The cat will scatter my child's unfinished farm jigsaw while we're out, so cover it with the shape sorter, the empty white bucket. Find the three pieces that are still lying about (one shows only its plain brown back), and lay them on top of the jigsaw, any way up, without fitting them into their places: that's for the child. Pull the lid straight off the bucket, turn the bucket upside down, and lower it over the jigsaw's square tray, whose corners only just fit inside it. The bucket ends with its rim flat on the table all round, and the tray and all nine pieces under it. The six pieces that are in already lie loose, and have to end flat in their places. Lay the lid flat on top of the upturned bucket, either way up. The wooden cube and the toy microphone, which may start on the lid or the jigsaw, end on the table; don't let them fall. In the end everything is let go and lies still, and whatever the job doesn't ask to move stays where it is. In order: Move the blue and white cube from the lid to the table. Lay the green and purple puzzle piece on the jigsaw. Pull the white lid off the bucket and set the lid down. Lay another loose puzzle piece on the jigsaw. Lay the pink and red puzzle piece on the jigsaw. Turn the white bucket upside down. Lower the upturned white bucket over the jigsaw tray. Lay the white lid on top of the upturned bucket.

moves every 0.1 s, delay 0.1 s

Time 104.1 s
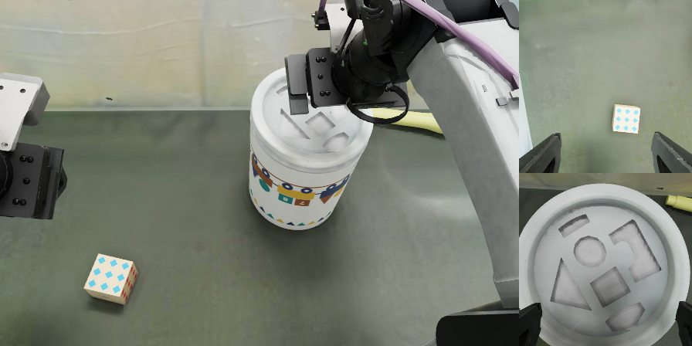C560 R534608347496590543599498514089 L448610311504589546599501490060

R511502501503498502500
R509501501503498502500
R509501501502498502500
R508500500502498502500
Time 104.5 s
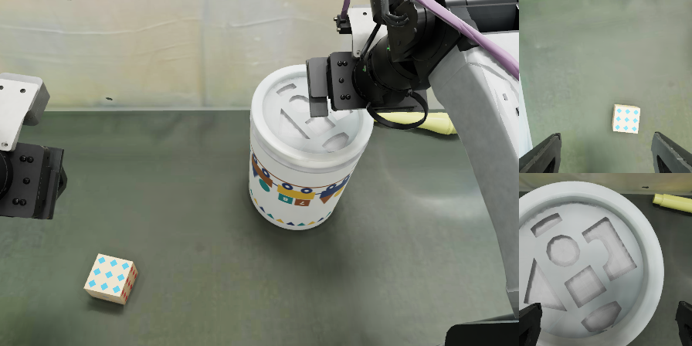C560 R540609347497590544599498512089 L448610311504589546599501490060

R506500500502498503500
R505501499502498503500
R506501499502498502500
R505501500502498502500
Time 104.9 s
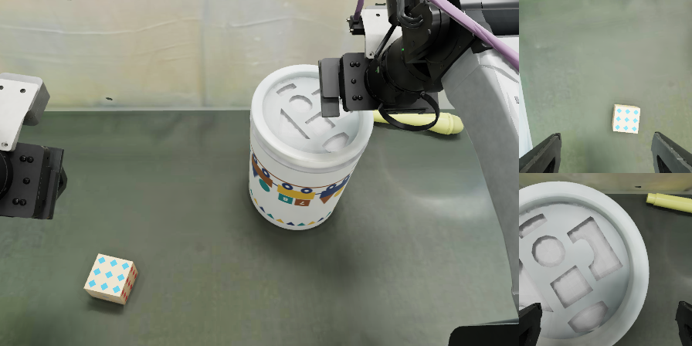C560 R543609348497589545599498510089 L448610311504589546599501490060

R503501500502498502500
R500501500502497502500
R498500499502497502500
R497500499502497502500
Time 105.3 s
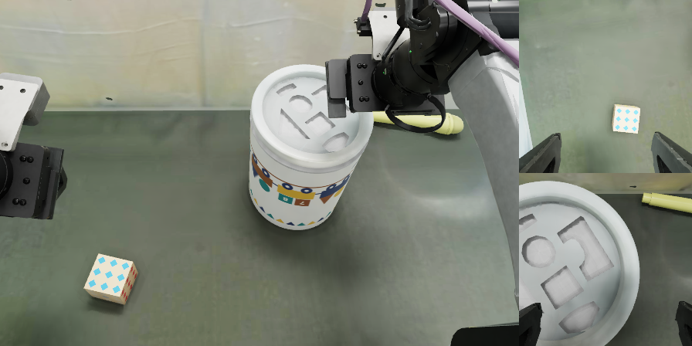C560 R545610348498589545600498510089 L448610311504589546599501490060

R497500499502497502500
R497500499501497502500
R498499500501498502500
R498499500
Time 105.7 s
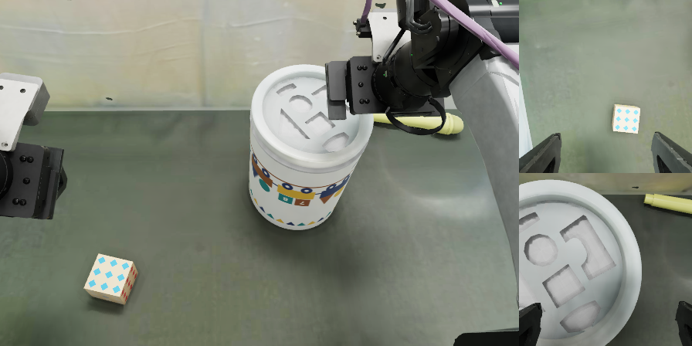C560 R545610347496589546599499511089 L448610311504589546599501490060

hold
hold
hold
hold
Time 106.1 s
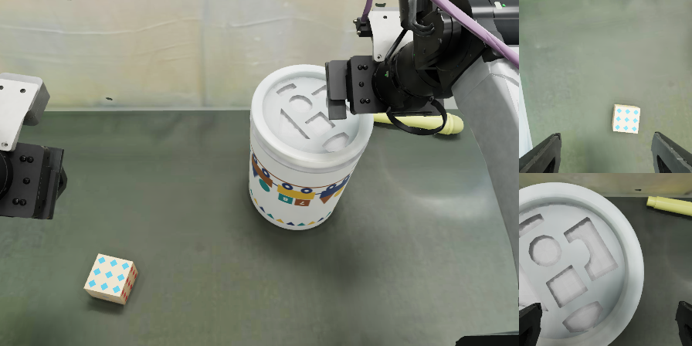C560 R544610347495588546599500512089 L448610311504589546599501490060

hold
hold
hold
hold
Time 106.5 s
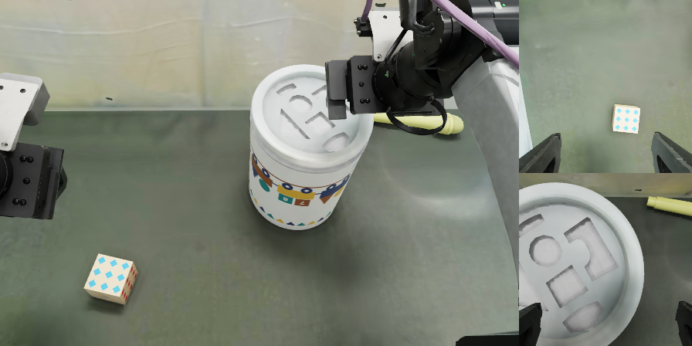C560 R544609347495588547599500512089 L448610311504589546599501490060

hold
hold
hold
hold
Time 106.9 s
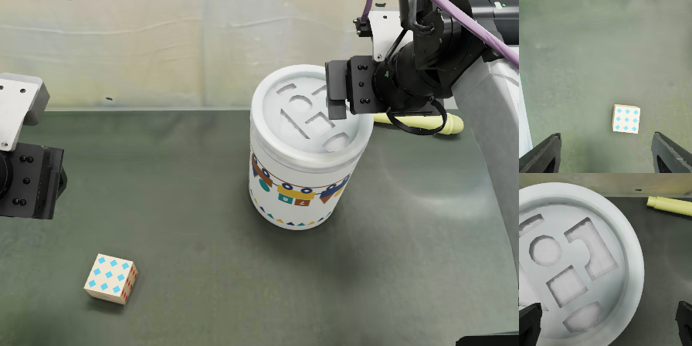C560 R544610347495588546599500512089 L448610311504589546599501490060

hold
hold
hold
hold
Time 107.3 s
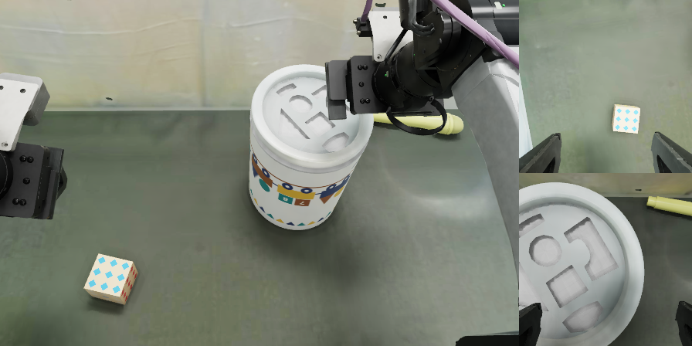C560 R544610347495588546599500512089 L448610311504589546599501490060

done
